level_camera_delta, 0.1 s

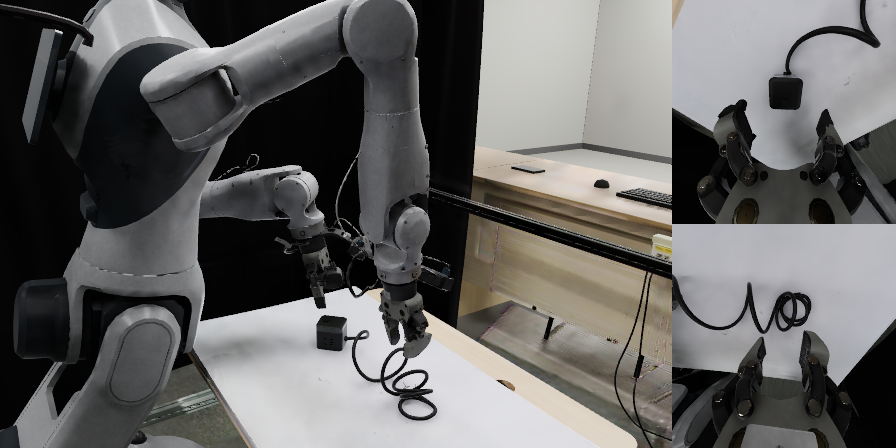R 127 521 941, 12 99 11, 64 1 -77, 49. L -19 530 1180, 27 96 -6, -22 0 -98, 90. Camera 646, 0 29 96, 100 0 0

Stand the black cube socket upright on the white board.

R495453496501500499501 L482458504497500490501
